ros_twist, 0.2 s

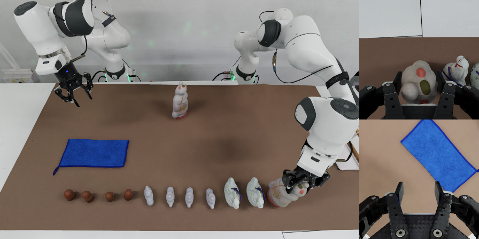R 487 -407 261, 18 19 -97, 71 -71 -1, 54. L 819 384 165, 30 -1 -95, -1 -100 1, 58. Camera 1036 -40 875, -59 2 -80, 1 100 2

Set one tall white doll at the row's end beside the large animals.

right_twist: {linear: {x: 0.000, y: 0.000, z: 0.000}, angular: {x: 0.00, y: 0.00, z: 0.00}}
right_gripper: {position: 0.054}
left_twist: {linear: {x: 0.000, y: -0.002, z: 0.000}, angular: {x: 0.00, y: 0.00, z: 0.01}}
left_gripper: {position: 0.017}
